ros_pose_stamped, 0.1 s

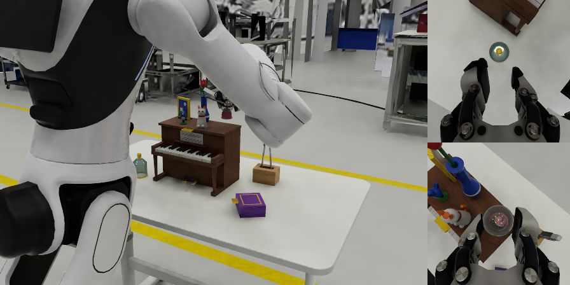R 473 -87 271, 54 54 -65, 71 -70 0, 45. L 331 231 155, 34 -47 -81, -81 -58 0, 34. Camera -658 -730 565, 81 50 -31, 52 -85 0
right_pose: {position: {x: 0.4731, y: -0.0869, z: 0.2706}, orientation: {x: -0.837, y: -0.351, z: -0.388, w: 0.162}}
right_gripper: {position: 0.0445}
left_pose: {position: {x: 0.3305, y: 0.2311, z: 0.1550}, orientation: {x: 0.848, y: -0.433, z: 0.271, w: 0.141}}
left_gripper: {position: 0.0335}

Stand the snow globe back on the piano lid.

right_pose: {position: {x: 0.4742, y: -0.0777, z: 0.2695}, orientation: {x: -0.836, y: -0.351, z: -0.389, w: 0.163}}
right_gripper: {position: 0.0299}
left_pose: {position: {x: 0.3289, y: 0.2349, z: 0.1471}, orientation: {x: 0.848, y: -0.433, z: 0.270, w: 0.143}}
left_gripper: {position: 0.0331}
